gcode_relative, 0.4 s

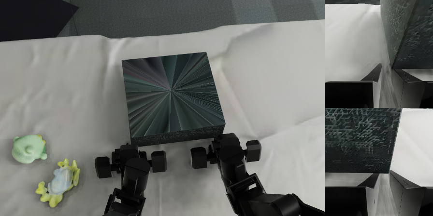R 465 -148 18, 84 0 -54, 1 -100 2, 14. L 468 107 17, 86 1 -51, 0 -100 -1, 12. Camera 204 46 944, 37 -4 -93, -11 -99 0

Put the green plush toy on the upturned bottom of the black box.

T1 G91 G1 X-22.7 Y1.0 Z-0.1
T2 G91 G1 X-22.2 Y-0.4 Z-0.1 A0.0 B0.0 C0.0 S13.6
